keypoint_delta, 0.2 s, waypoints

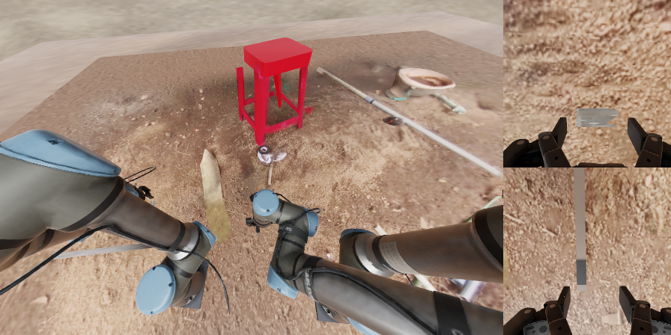R 25 708 150, 0 100 3, 99 -1 11, 64. L -607 767 272, 0 100 0, -17 0 99, 77. Camera 794, -3 83 56, 100 3 0

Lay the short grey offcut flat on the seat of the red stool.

R616454514487499498513499502 L501514499501501497498501505
